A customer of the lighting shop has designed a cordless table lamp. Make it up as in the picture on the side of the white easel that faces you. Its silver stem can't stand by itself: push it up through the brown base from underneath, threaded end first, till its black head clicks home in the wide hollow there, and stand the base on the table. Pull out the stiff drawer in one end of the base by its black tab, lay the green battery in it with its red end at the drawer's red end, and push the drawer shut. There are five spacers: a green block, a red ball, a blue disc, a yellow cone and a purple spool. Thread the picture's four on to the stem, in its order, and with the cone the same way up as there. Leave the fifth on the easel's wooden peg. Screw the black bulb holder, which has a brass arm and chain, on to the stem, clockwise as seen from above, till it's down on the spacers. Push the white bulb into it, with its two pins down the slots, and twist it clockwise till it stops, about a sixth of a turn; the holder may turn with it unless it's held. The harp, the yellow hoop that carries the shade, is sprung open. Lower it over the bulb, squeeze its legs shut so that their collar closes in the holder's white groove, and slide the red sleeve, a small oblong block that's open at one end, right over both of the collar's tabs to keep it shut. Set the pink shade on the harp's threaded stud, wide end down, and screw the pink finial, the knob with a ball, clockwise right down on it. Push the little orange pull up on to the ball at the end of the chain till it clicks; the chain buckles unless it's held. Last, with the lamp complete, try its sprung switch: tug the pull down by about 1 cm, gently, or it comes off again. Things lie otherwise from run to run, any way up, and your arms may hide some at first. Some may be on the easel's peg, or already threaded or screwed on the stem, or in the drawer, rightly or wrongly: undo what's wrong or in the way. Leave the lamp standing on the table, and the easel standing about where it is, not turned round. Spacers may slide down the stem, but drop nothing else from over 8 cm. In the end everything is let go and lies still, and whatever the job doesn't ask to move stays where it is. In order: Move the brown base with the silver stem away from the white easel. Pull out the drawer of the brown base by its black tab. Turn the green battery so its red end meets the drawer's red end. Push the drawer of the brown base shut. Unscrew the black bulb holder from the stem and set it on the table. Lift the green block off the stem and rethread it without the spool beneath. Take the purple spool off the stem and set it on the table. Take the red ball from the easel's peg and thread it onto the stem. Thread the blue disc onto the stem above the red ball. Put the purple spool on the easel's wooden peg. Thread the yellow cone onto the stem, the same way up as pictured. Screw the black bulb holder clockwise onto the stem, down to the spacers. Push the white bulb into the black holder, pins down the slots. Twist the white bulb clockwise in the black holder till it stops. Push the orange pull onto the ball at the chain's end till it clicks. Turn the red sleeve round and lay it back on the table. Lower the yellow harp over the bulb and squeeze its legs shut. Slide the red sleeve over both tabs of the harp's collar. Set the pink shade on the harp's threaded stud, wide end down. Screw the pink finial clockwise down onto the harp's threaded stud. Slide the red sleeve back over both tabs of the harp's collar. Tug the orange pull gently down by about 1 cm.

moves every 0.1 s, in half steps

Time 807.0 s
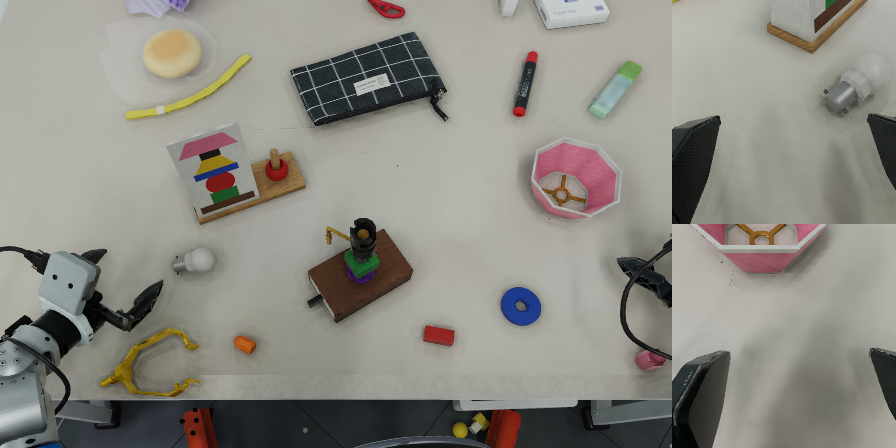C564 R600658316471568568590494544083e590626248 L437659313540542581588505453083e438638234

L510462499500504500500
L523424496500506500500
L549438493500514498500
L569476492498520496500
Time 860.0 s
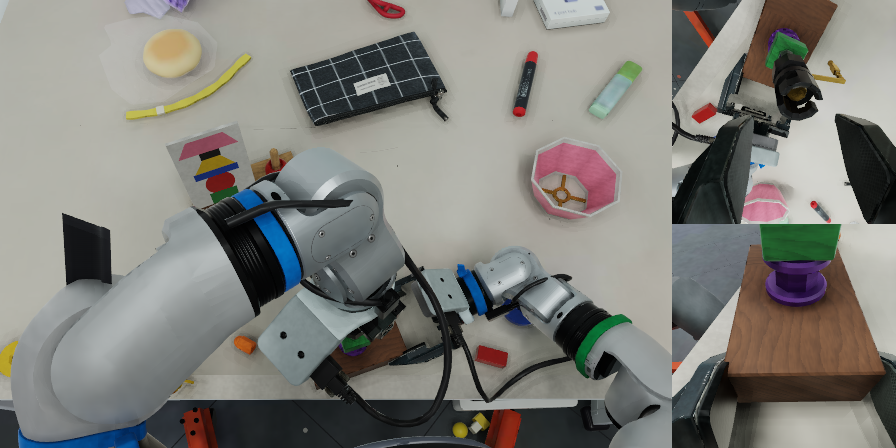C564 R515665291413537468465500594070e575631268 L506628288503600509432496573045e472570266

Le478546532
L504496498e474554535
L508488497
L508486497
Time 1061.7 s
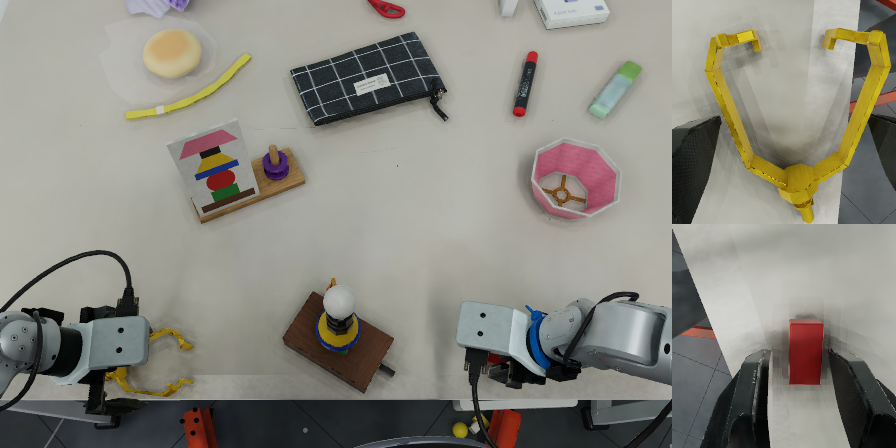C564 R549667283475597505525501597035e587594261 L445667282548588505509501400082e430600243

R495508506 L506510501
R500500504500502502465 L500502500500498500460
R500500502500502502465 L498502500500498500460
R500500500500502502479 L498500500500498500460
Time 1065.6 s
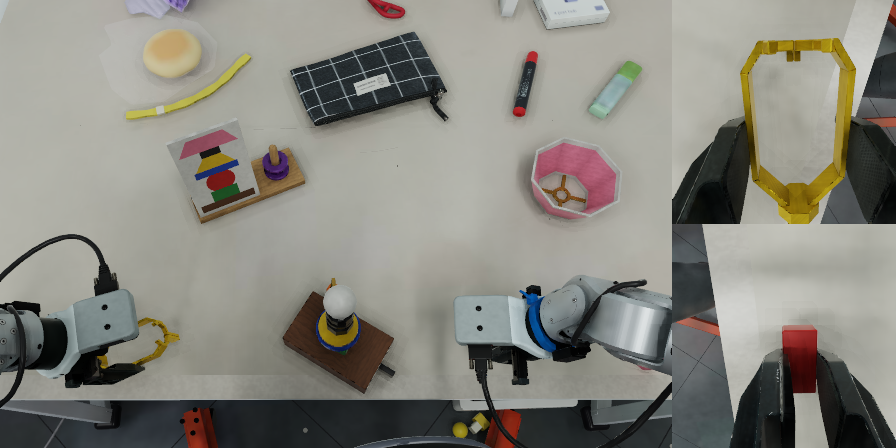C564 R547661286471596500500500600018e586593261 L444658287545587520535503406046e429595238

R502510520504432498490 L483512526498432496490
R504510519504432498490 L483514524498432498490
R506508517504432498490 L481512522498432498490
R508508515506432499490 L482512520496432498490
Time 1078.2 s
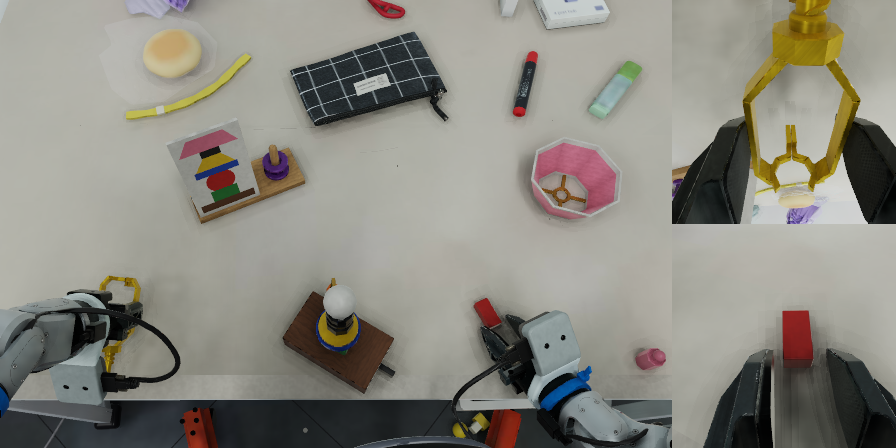C564 R551666294462548579590500543033e592608254 L435661299501591541400498508046e431595244

R499504494 L503476494
R498504496 L502476496
R498502496 L500472496
R500502496 L500476496
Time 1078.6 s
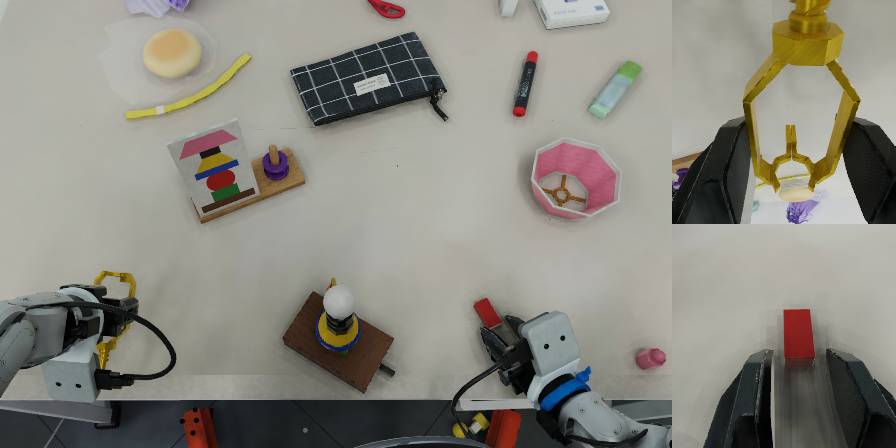C564 R550666294462548579590500543033e592608254 L435657299501591541400498508046e431593243

R500502496 L501480494
R500502496 L502482496
R502502496 L502482496
R500502496 L502482498
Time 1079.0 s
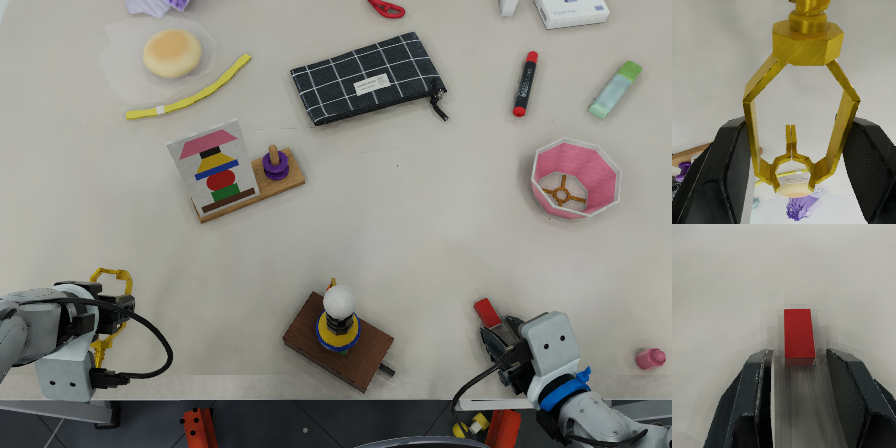C564 R550666294462548579590500543033e592608254 L435654299501591540400498508046e431592242

R500502496 L500486498
R502502496 L500492498
R500502496 L500496498
R500502496
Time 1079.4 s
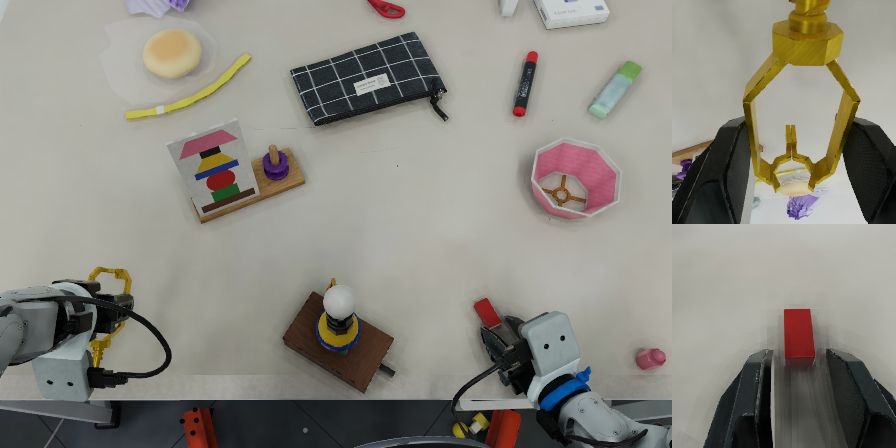C564 R550666294462548579590500543033e592608254 L435653299501592540400498508046e431592242

R500502496
R500502496
R500502496
R500502496
R500502496
R500502496
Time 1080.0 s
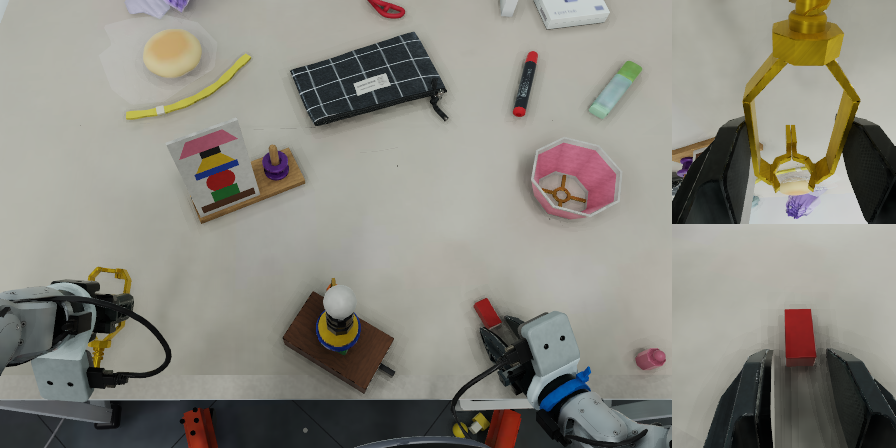C564 R550666293462549579590501543033e592608254 L436653299502592540400499507046e431592242

R502502496
R502502498
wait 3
R497508510
R492516519
R494514519
R498504514
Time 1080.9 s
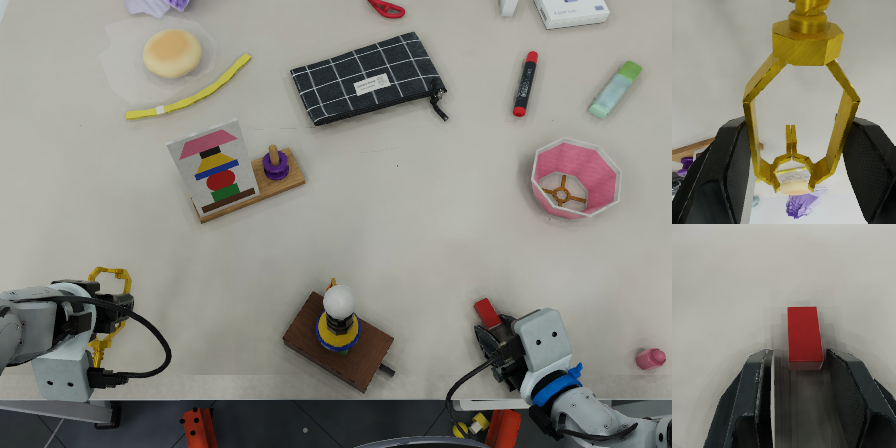C564 R549668295462549578590501543033e591610255 L436652299502592540400499507046e431592242

R503500508502502498467
R499498506502502498467
R499498506502500498481
R498498504502500500484
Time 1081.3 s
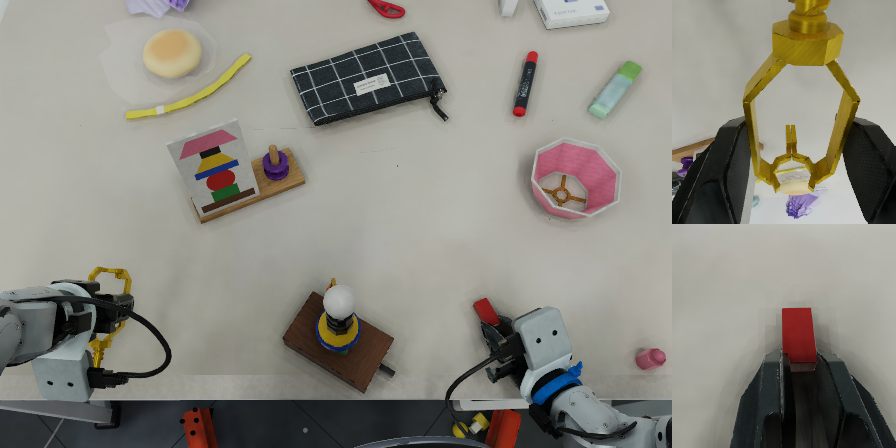C564 R550668295463549579591501542017e591610255 L436652299502592540400499507046e431592242

R498500504500500500484
R498500504500500500484
R498476502
R498454502
R494436501
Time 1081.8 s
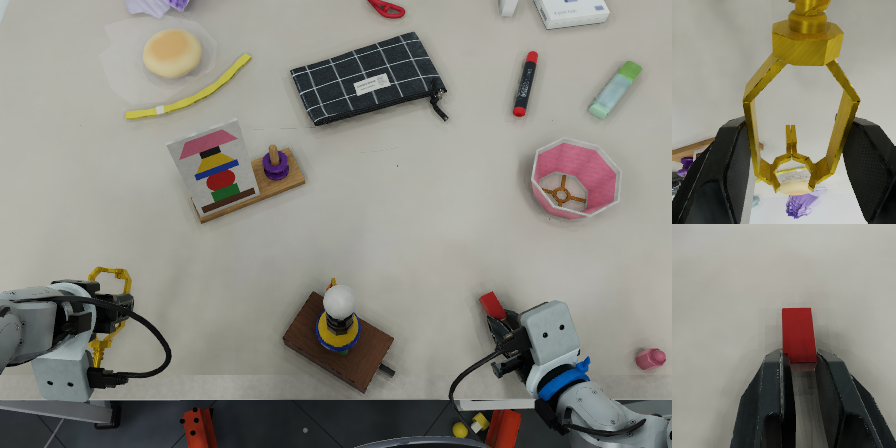C564 R551663296465549580591499541017e592606253 L436652299502592540400499507046e431592242

R490438497
R490460497
R488482497
R488496499
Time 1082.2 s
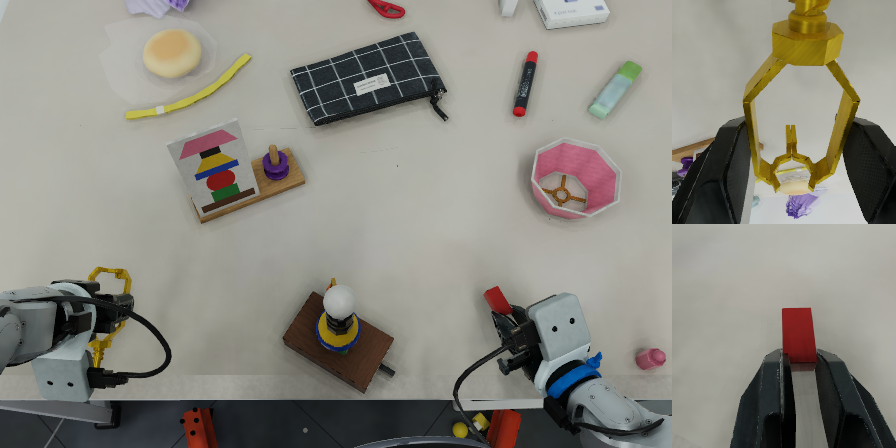C564 R550658295465550579591500541017e592600249 L436652299502592540400499507045e431592242

R494496503
R496496504
R496494504
R496494504
R496494504
R496496504
R496496504
R498496504
R498496504
R498496504
R498496504
R498496504
R498496502
hold
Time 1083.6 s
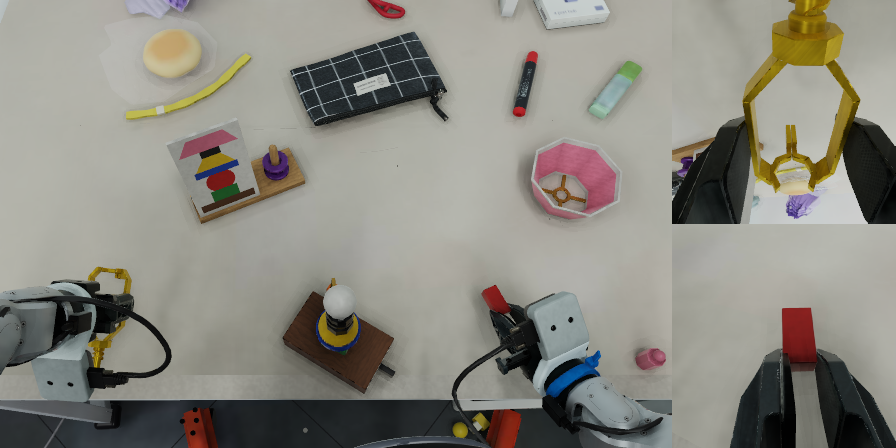C564 R550657296464550579591500541017e592600249 L436652299502592540400499507045e431592242

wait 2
R485486504517486492490 L532488498496486479490
R473472505534472484490 L565476495492474461490
R465466506547460477490 L589468494488464446490
R467468504549460473490 L596470490484464442490
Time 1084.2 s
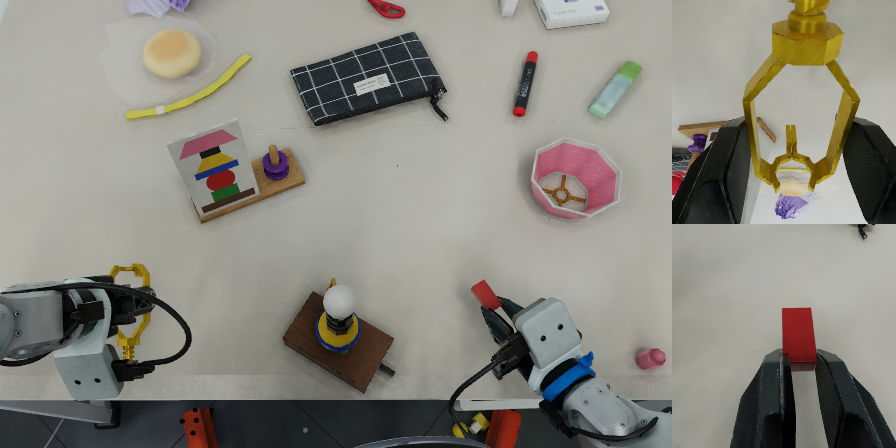C564 R546653296455539581583484554017e592601250 L445648298515591538402519492045e431591242

R468470502549460473490 L596470490480464441490
R468472500549462473490 L596468490478464441490
R470474499549462473490 L593464492474464441490
R470476499551462473490 L591462492472464441490
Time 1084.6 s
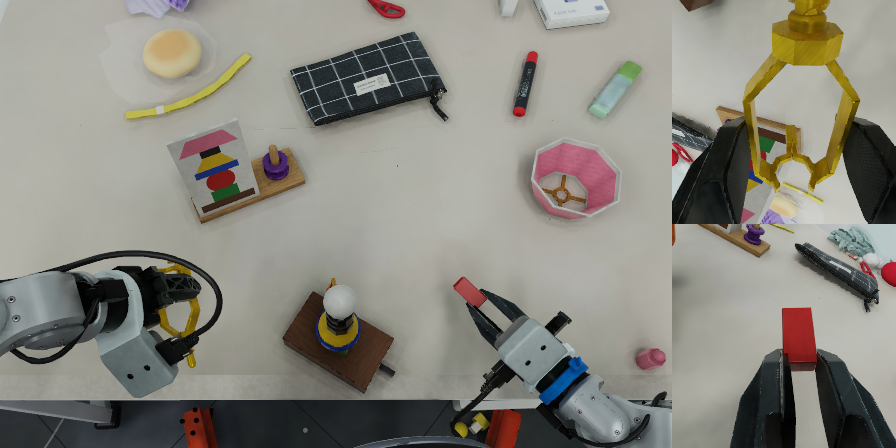C564 R541649297442524578565456562017e592602252 L461642297537587533418547468045e431590242

R470476499551464473490 L587458491470466442490
R468476498551464473490 L585454491468466444490
R470476499551464473490 L583450493466468444490
R470478497553464474490 L581448495464470444490
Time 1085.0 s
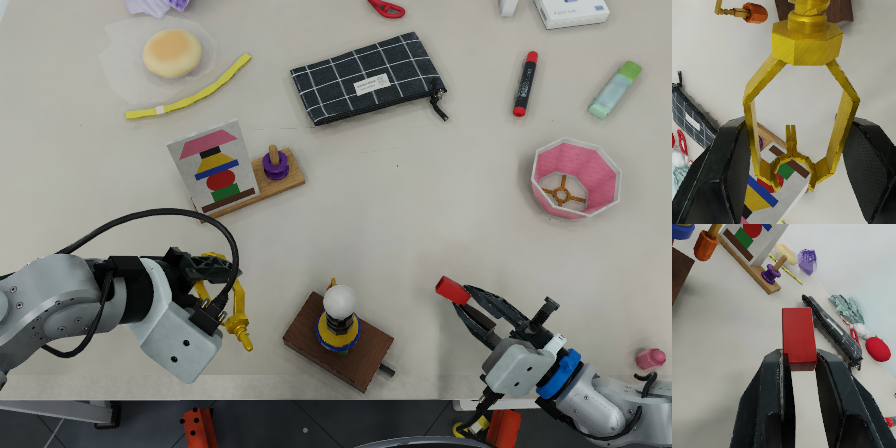C564 R536645297429512569543430557018e591603254 L475634296557577529444562445045e432590243

R472480495553464476490 L575444496462472445490
R470480495553464476490 L571442496460472445490
R472482497553466476490 L565438497458474445490
R472482497555466476490 L561438497456476447490
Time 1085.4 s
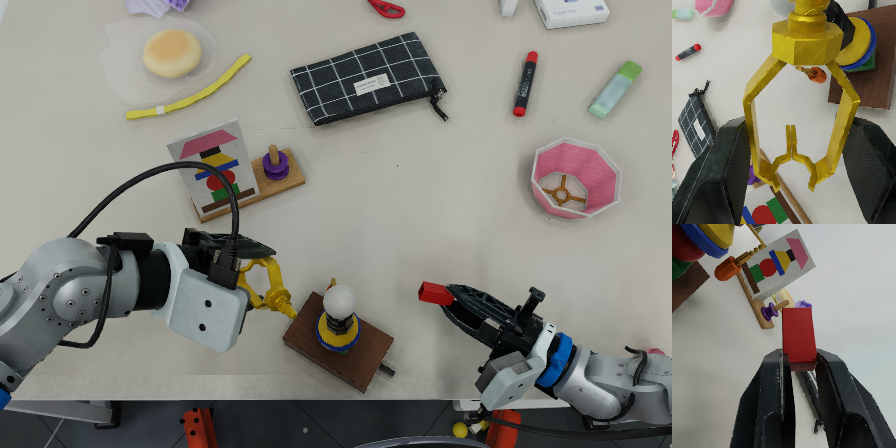C564 R531642296416504554522411539018e591603256 L486623296575562525475561425045e432589244

R472482497555466476490 L557434496456478447518
R472482495555466478490 L555434494454480447518
R472482495555466478490 L553436492454482447515
R474484495555466478490 L553438490454482447500
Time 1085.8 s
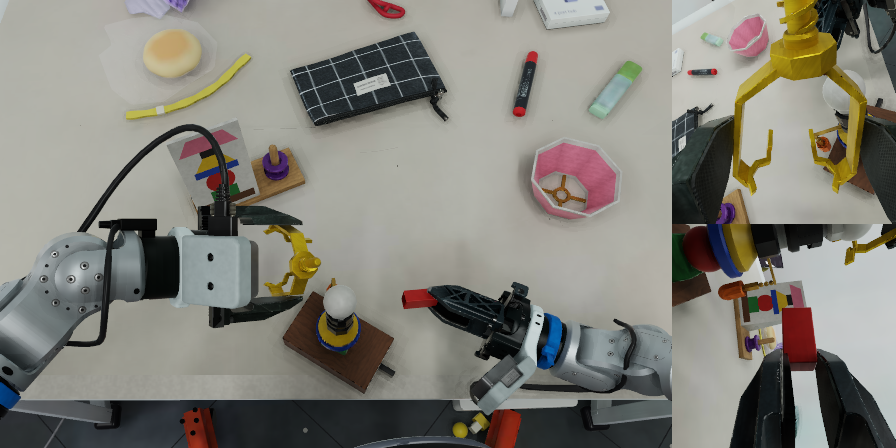C564 R526639295407501536504401512018e590604258 L495612295588542522502542409064e433588245

R484488500538480486490e498506504 L554450486453484449500
R494496503519492492490e500508498 L555460480451486450500
R499496506506498499490 L553482478449486452500
R497492508 L553500476447486454500
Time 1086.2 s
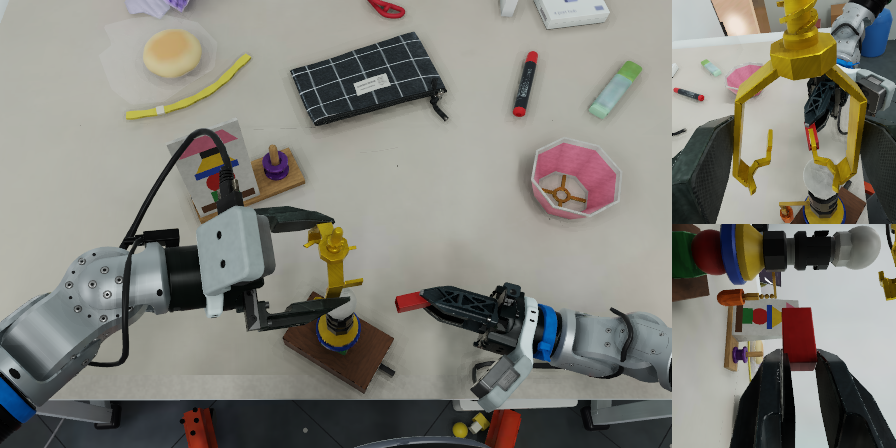C564 R524638295405502530498400501018e590604259 L503606293595524522518517403064e433588245

R499496506 L536508482463492470500
R499496506 L517504490482496484500
R501496506 L504502498494498495500
R501496506 L502504500
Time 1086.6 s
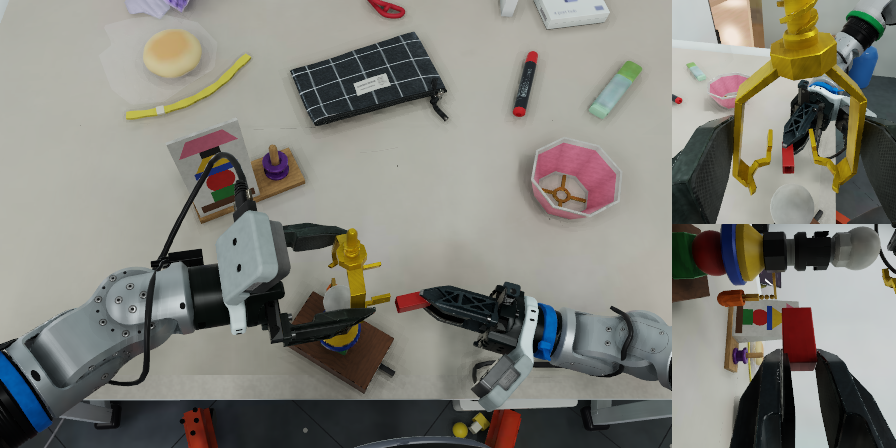C564 R524638295404502529498400501018e590604259 L507607290596515522522500403064e433589247

R499496506 L500504502
R499496506 L500504500
R499496506
R499496506 L500504500
R499496506 L500504500
R501496506 L500504500
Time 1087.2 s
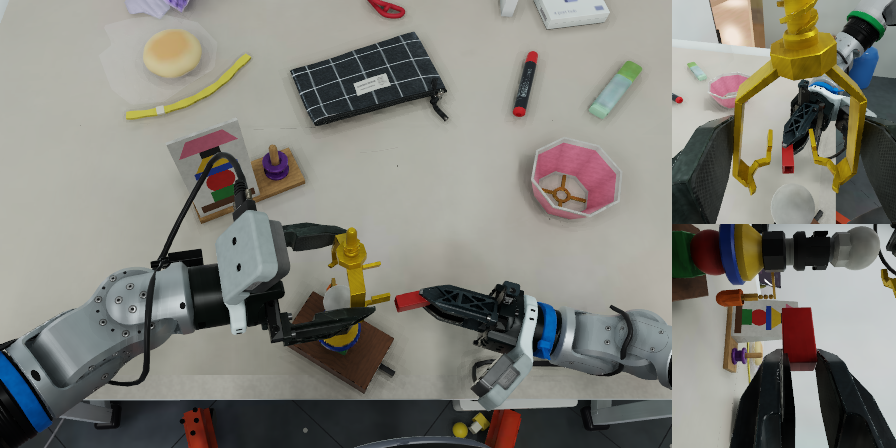C564 R524638295404502529498400501018e590604259 L507607290596515522523500403064e433589247

R502498504
hold
hold
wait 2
L500518500501502490500
